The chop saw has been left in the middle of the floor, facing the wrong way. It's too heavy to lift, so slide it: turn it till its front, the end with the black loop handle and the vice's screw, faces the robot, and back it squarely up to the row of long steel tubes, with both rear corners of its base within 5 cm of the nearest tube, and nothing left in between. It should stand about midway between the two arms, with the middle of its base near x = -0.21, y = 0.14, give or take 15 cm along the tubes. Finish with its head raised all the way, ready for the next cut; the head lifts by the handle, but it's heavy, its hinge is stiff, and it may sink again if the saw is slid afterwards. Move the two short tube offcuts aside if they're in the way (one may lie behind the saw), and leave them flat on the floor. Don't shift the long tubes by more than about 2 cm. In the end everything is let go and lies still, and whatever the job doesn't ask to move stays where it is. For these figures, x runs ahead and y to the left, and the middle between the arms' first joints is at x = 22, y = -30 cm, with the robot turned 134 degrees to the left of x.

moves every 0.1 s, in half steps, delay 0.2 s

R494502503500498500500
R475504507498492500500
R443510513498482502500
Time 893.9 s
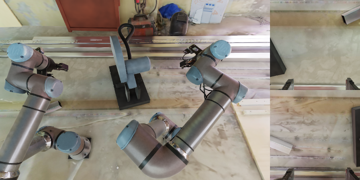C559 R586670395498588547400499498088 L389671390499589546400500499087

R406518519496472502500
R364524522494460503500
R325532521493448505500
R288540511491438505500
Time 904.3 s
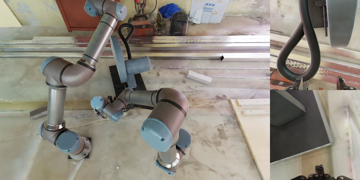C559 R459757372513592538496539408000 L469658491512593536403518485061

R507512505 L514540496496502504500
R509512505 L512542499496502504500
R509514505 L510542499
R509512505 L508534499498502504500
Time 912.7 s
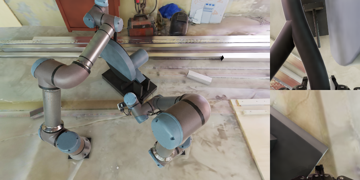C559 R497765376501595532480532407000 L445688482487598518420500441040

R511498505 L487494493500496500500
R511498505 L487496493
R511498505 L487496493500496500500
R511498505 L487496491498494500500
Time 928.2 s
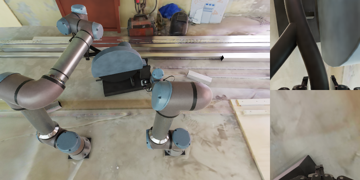C559 R539764417497596527456523413000 L421686429491598483512484402040

R505496524 L501496476500490498500
R505496524 L503496477500490498500
R505496524 L503496477500492498500
R505496524500502502500 L503496477498492498500
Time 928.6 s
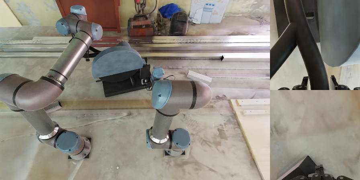C559 R540764420497596527455523414000 L421686426492598482516483403040

R505496524 L503496477498492498500
R505496524 L505496477498492498500
R505496524502504502500 L505498477498490498500
R505496522 L505498477498490498500
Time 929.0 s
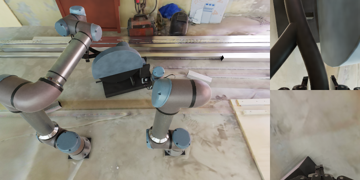C559 R540764422497596527454523414000 L422686424493598481519483403040

R505496524 L505498477498490498500
R505496524 L505498477498490498500
R503496524 L505498477500492498500
R503496524502502502500 L505498477500492498500
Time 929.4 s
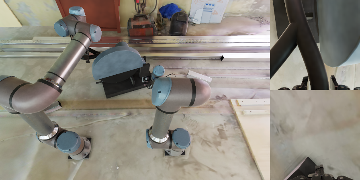C559 R541764424496596527453523415000 L422686422495598480523482404040

R503496524 L507498477500492498500
R503496524 L507496477498492498500
R503496524502502502500 L507496477498490498500
R503496524 L507496477498490498500
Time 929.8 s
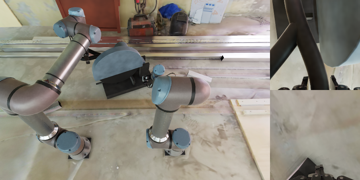C559 R541764426496596528453523415000 L423686420496598480526481405040

R503496524502502502500 L507496477498490496500
R501496524 L507498477498490496500
R501496524502504502500 L507498477500492496500
R501496524 L507498477500492498500
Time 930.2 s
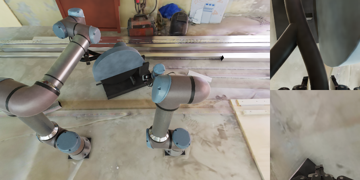C559 R542764428496596528452523415000 L423686417497598479530480407040

R501496524 L507498477500492498500
R501496524 L509498477498490498500
R501496522502502502500 L509498477498490498500
R501496522 L509498477498490498500
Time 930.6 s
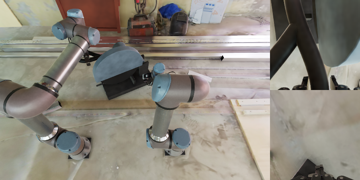C559 R542764430496596529451523416000 L424686415499598478533480408040

R501496522 L509498477498490498500
R501496524502502504500 L509498477498492498500
R501496524 L510498479498492498500
R501496524 L510498479500492498500
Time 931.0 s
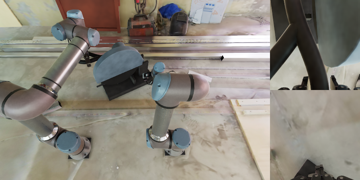C559 R542764433496596529450523416000 L425686413500597477537479410040

R499496524502502502500 L510498479500490496500
R499496524502502502500 L509498477500490496500
R500500500500500500500 L500500500500500500500
R500500500
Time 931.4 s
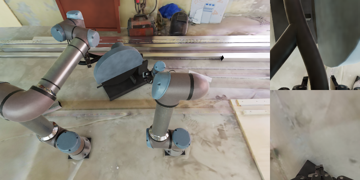C559 R542764435495595529450523417000 L426686411501597477540478411040

hold
hold
hold
hold
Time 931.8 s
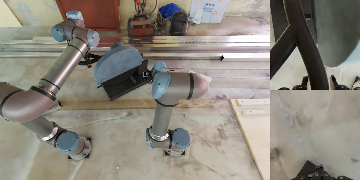C559 R542764436495595529449523417000 L426686411501597477540478411040

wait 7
L502500498500496500500
hold
L502500498500494500500
R500500500502498500500 L502500498502494500500
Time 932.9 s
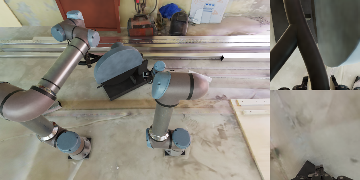C559 R542764436495595529450523417000 L426686411501597477540478411040

R502500498 L502500498502494498500
R502502500 L503498494500494498500
R502500502 L505498491
R501500508 L507498487500494498500
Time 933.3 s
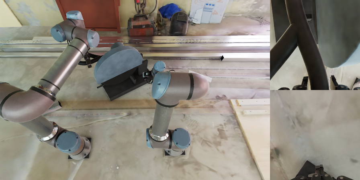C559 R542764435495595530450523417000 L426686411502597477542479412040

R499498512 L506498485498494498500
R498498516500502502500 L508498483500494500500
R498498518 L508496483498494500500
R496498521 L510496483498494498500
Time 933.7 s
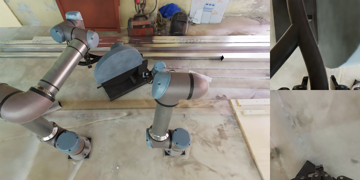C559 R542764436495595530450524416000 L426686410503597477544479413040

R496496521 L510498483498494498500
R497496523502502502500 L510498483498494498500
R497496523 L510498483498492498500
R497498523 L510498483500492498500
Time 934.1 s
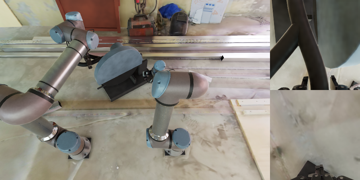C559 R542764438495595530450523417000 L427686408504597477547478414040

R497498523502502504500 L512498482500492498500
R497498523 L512498482500492498500
R497498523 L512498482498492498500
R497498525 L512498482498492498500
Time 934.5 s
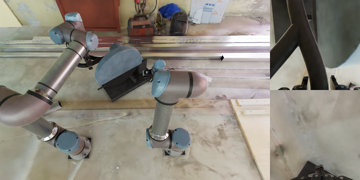C559 R542764440494595530449523417000 L428686406505597477550477416040

R497498525502502504500 L512498482498492498500
R497498525 L512498482498492498500
R497498523 L512498482498492498500
R497498523 L512498482498492498500
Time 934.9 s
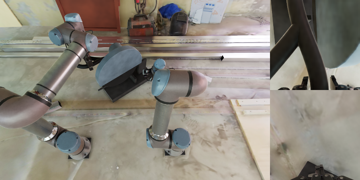C559 R542764442494595531448523418000 L429685404506597477552477418040

R497496523502502502500 L512498482498492498500
R495496523 L512498482498492498500
R495498523502504502500 L512498484498492498500
R495498523 L514500484500492498500
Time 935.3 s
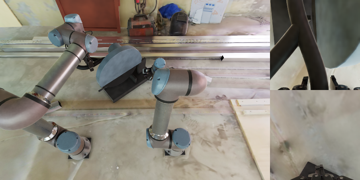C559 R541764444493595531447523418000 L431685402508597476556476420040

R495498523 L514500484500492498500
R495498523502502504500 L514498484500492498500
R495498523 L514498484498492496500
R493498523 L514498484498492496500
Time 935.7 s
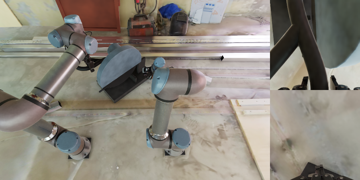C559 R541763447493594532446523419000 L432685400509597476559475423040

R493498523 L514498484498492496500
R495498523502502504500 L514498484498492498500
R494498521 L514498484500494498500
R492498521 L514498484500494498500
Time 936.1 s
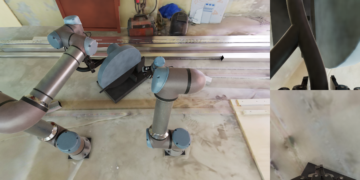C559 R540763449492594533446523419000 L433685399511596476561474425040

R492498521502502504500 L514498484500494498500
R492498521 L514498484498492498500
R492498521 L516498484498492498500
R492498521502502504500 L516500484498492498500
